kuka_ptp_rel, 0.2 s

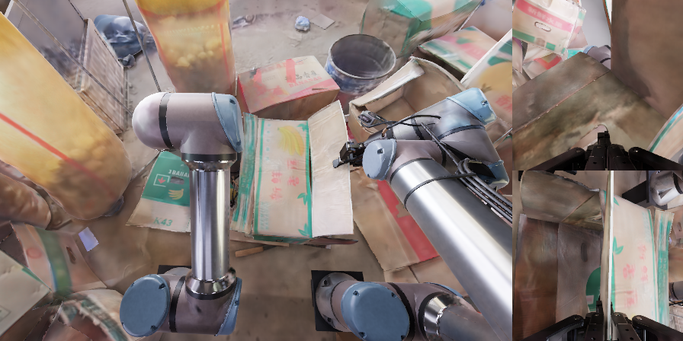R joints -90 -79 -128 -62 125 3, 374 -229 380, 1 58 -82, 3 82 58, 5. L joints -90 -146 -106 -122 56 314, 233 -33 180, -81 -55 20, -18 56 81, 0. Camera 82 0 945, 42 3 -91, 3 -100 -1

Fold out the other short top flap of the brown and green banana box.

R: GRIP(0.0)
L: PTP_REL {A1 1.57, A2 0.11, A3 -0.52, A4 0.66, A5 1.49, A6 -0.44}
L: GRIP(0.0)
